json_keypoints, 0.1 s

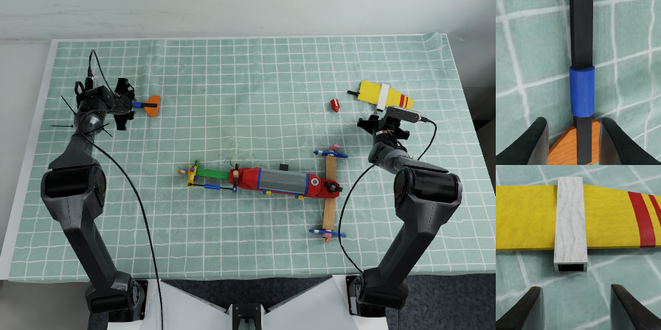R 496 -420 34, 80 -29 -53, -33 -94 2, 37. L 537 340 52, 47 -6 -88, 87 -9 48, 28. Camera 6 0 928, 36 -1 -93, -2 -100 0
{"right": {"points": [400.5, -384.7, 97.6, 505.7, -392.9, 33.6, 486.7, -446.5, 34.6]}, "left": {"points": [480.5, 347.0, 157.9, 558.3, 337.4, 63.9, 516.5, 341.8, 41.0]}}

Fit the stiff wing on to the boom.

{"right": {"points": [411.5, -384.2, 94.0, 518.2, -392.9, 32.9, 499.2, -446.5, 33.7]}, "left": {"points": [483.8, 350.8, 153.0, 563.2, 342.4, 60.3, 522.6, 346.4, 37.1]}}
